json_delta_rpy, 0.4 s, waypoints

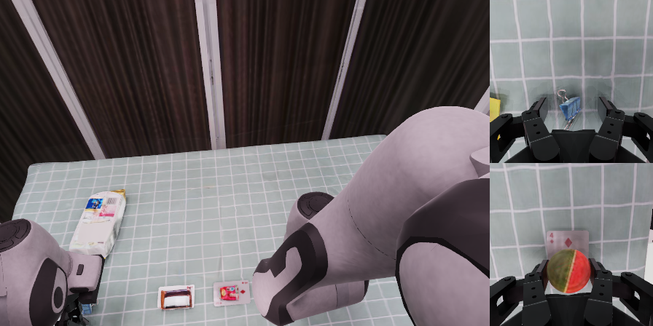R 302 -159 35, 0 2 -100, -100 -4 0, 45. L 279 323 24, -1 -1 -100, -100 -4 1, 61. Camera 9 -36 809, 66 -2 -75, -4 -100 -1

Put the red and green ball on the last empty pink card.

{"right": {"position": {"x": -0.1, "y": 6.0, "z": -5.8}, "rotation": {"roll": 0.0, "pitch": -0.1, "yaw": -0.2}, "grip": 0.07}, "left": {"position": {"x": -1.9, "y": 0.1, "z": 0.5}, "rotation": {"roll": 0.1, "pitch": 0.0, "yaw": 0.1}}}
